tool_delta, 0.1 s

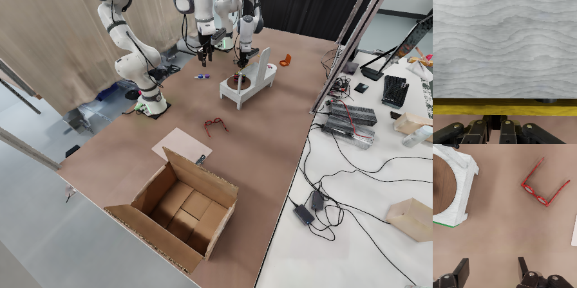R -61 522 946, 0 100 0, -49 0 -87, 63. L 197 775 1291, 0 100 0, -71 0 -70, 13. Camera 864, -1 81 58, 100 2 0

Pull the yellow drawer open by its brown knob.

R500500500500500500499 L423499499500500500487
